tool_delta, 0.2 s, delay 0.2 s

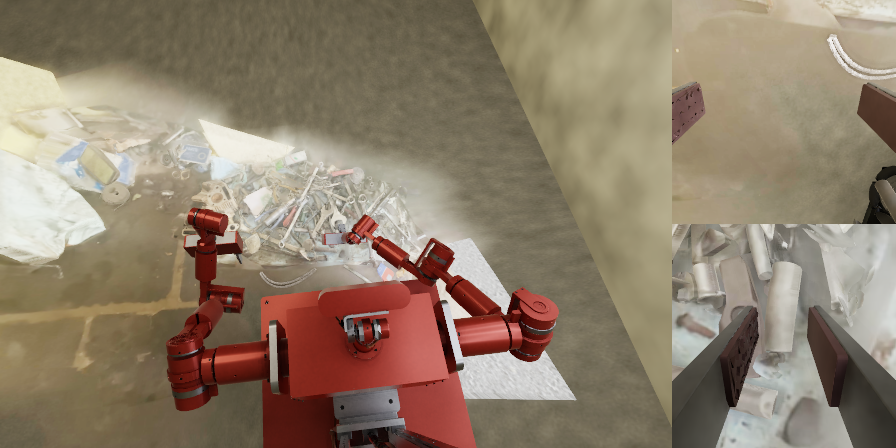R -24 1364 633, -19 88 42, 98 15 13, 29. L -411 1173 457, -1 100 -5, 100 1 9, 94. Camera 1395, -2 89 45, 100 2 0

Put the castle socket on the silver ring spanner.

R499511505505498490499 L500500500500500500500
